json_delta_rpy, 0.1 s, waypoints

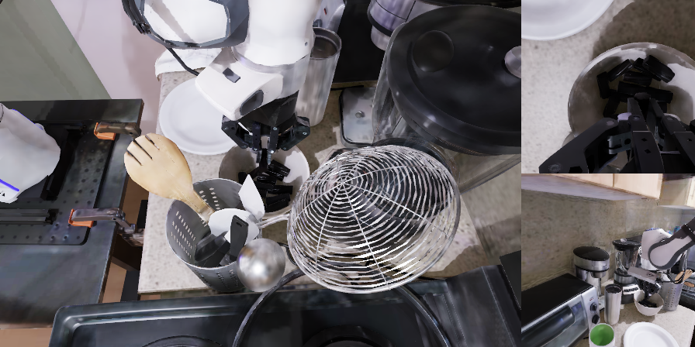R 506 -68 106, -4 -5 -100, 100 -5 -3, 12. Camera 498 -343 546, 0 48 -88, 100 -2 -1

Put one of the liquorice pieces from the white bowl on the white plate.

{"arm": {"position": {"x": -6.9, "y": 5.7, "z": 5.7}, "rotation": {"roll": 1.2, "pitch": 1.2, "yaw": -0.1}, "grip": 0.00}}
